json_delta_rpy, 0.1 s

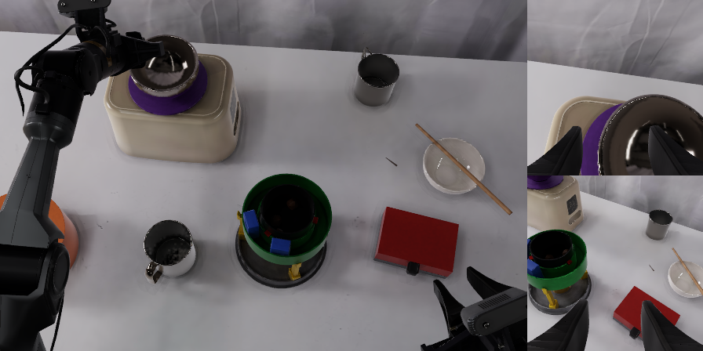R 187 -212 335, 79 33 -52, 42 -91 7, 36. L 574 271 257, 74 -7 -67, 5 -99 16, 45. Camera 5 6 981, 43 3 -90, 7 -100 0

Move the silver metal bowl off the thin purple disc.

{"right": {"grip": 0.37}, "left": {"position": {"x": 2.6, "y": 0.8, "z": -1.1}, "rotation": {"roll": 0.2, "pitch": 0.2, "yaw": 0.2}, "grip": 0.44}}
